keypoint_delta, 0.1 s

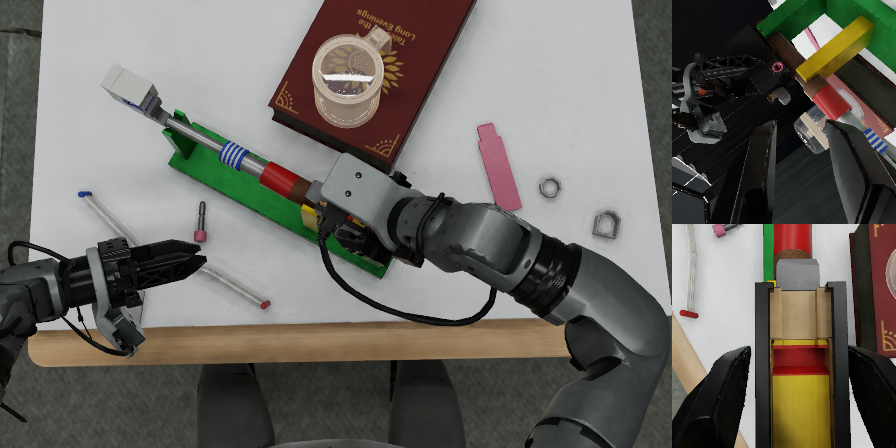R 18 800 162, -49 83 28, 48 -1 88, 53. L -152 796 114, 92 28 27, -38 79 48, 28. Camera 952, 0 98 18, 100 0 0

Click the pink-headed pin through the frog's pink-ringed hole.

R498498501493497498496496506 L500500500502497498499504502
